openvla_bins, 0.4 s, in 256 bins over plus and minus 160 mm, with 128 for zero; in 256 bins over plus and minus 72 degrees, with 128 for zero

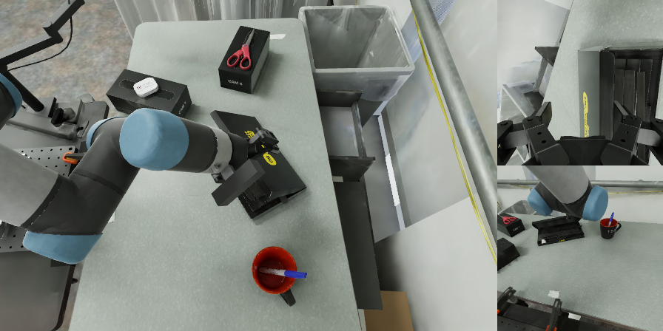R 25 -10 584, 53 8 85, -69 62 37, 70. Camera 659, -1 -45 -89

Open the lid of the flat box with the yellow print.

140 116 120 128 128 128 211
